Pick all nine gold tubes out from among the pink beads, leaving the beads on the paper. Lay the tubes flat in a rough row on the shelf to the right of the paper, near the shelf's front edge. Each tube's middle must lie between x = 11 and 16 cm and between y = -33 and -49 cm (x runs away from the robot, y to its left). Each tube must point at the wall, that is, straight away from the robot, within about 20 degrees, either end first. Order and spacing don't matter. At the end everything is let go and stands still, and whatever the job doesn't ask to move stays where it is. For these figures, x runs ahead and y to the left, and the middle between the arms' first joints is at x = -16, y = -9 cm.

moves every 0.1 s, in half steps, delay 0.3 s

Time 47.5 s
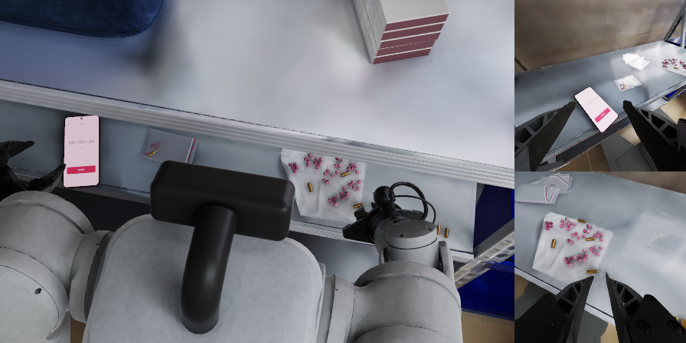C571 R552803340486583555597500524025e559723228 L403774355546559566582500443083e421726250

R491508504
R495508505
R499510504
R501510504
R500510502
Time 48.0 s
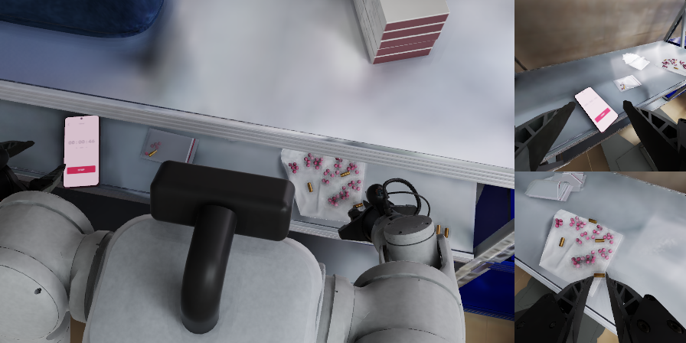C571 R549804341482583553595501532025e562723231 L403774355546559566582500443083e421726250

R501510504
R501506504
hold
hold
hold
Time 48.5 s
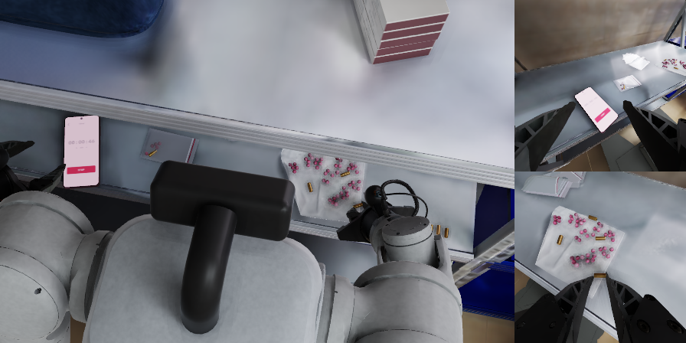C571 R549807341482583553595501532025e562724232 L403774355546559566582500443083e421726250

R500500502502500500489
R500500502502500500489
R502502500500500500493
hold
hold
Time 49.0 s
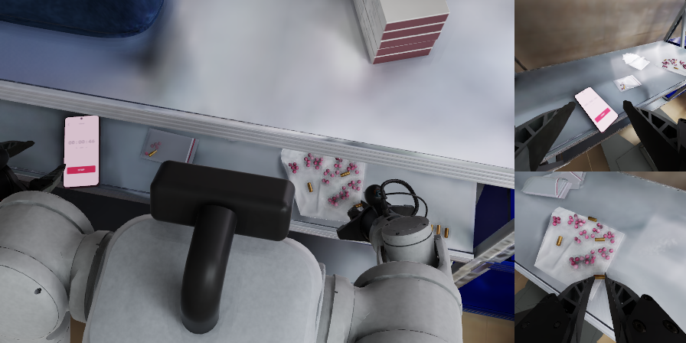C571 R549807342482582554595500532020e562724232 L403774355546559566582500443083e421726250

hold
R500484498500500500507
R500466498
R500472500
R500488502
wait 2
